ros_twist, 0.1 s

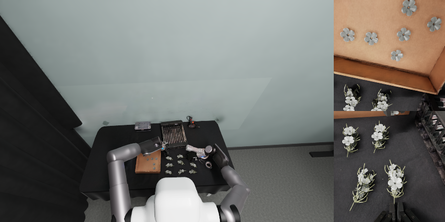R 469 -139 16, 13 73 -67, 98 -19 -1, 4. L 491 17 65, 7 -26 -96, 96 26 0, 18. Camera -63 29 1277, 65 -1 -76, -3 -100 -1

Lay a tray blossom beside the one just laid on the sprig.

right_twist: {linear: {x: 0.000, y: 0.000, z: 0.000}, angular: {x: 0.00, y: 0.00, z: 0.00}}
right_gripper: {position: 0.000}
left_twist: {linear: {x: -0.014, y: -0.133, z: -0.009}, angular: {x: 0.01, y: 0.04, z: -0.68}}
left_gripper: {position: 0.012}
